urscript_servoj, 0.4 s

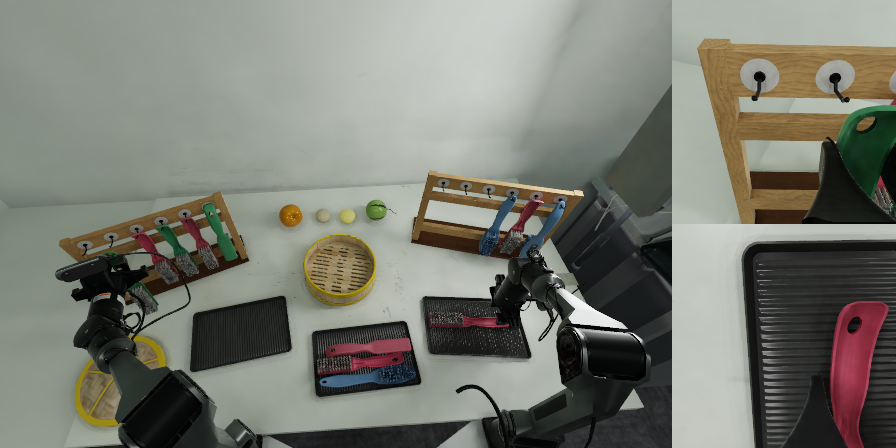R joints -10 96 -54 -6 54 90, 272 -363 65, -2 -7 -100, -99 11 2, 46. L joints 52 86 -57 78 -30 -68, 365 574 274, 89 35 -28, 36 -93 -1, 28. Camera -71 74 926, 62 -2 -79, -6 -100 -2
servoj([-0.1732, 1.6704, -0.9487, -0.0990, 0.9421, 1.5666]) # right
rq_move(137) # right
servoj([0.8994, 1.5014, -0.9998, 1.3579, -0.5206, -1.1933]) # left
rq_move(184) # left

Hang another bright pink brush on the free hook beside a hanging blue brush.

rq_move(135) # right
servoj([0.8916, 1.5315, -1.0263, 1.3363, -0.5143, -1.1720]) # left
rq_move(226) # left
